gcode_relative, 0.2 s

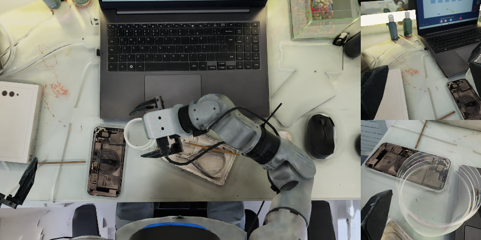R 205 80 55, -23 84 -49, 96 27 0, 81. L 166 283 188, 89 -37 -28, -37 -93 4, 82. Camera 161 6 862, 9 -1 -100, 0 -100 1

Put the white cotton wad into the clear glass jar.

T1 G91 G1 X-0.3 Y-0.7 Z1.9 A0.0 B0.0 C0.0 S82.0
